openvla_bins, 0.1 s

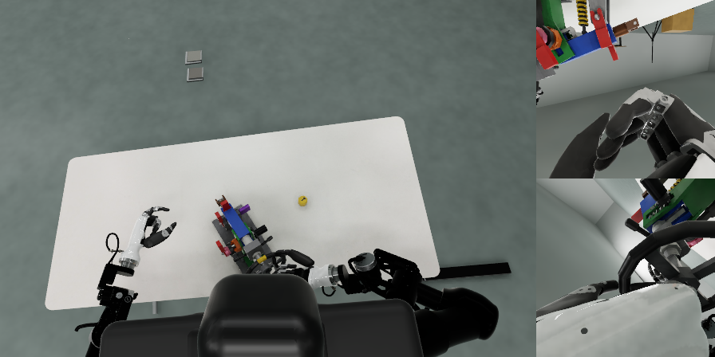R 18 210 1007, -70 -60 37, -47 79 40, 12, tips -36 129 218, -31 158 204, -40 120 159, -60 125 150, -80 130 142. L -283 113 1069, 85 -48 22, -53 -79 32, 41, tips 36 116 225, 30 173 207, 41 123 159, 61 128 151, 82 135 145. Camera 1224, -2 -41 -91

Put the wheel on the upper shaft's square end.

127 128 128 128 128 128 0 128 128 128 128 128 128 128 128 128 128 128 128 128 128 128 128 128 128 128 128 128 121 128 128 128 128 128 128 128 128 128 128 128 128 128 128 128
